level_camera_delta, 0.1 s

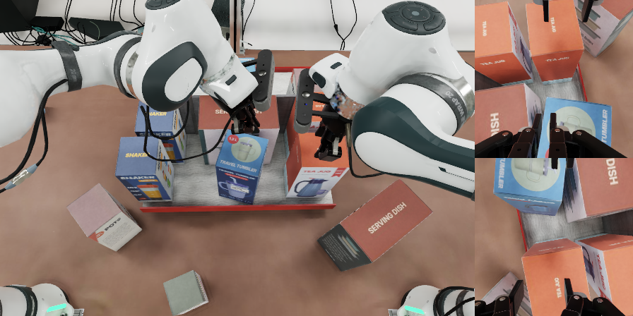R 199 590 327, -6 100 5, 15 -4 99, 53. L 49 593 375, 41 91 -4, -14 1 -99, 14. Camera 926, 1 90 44, 100 -2 0

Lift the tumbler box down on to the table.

R412523494496510502499 L411519482498512497499
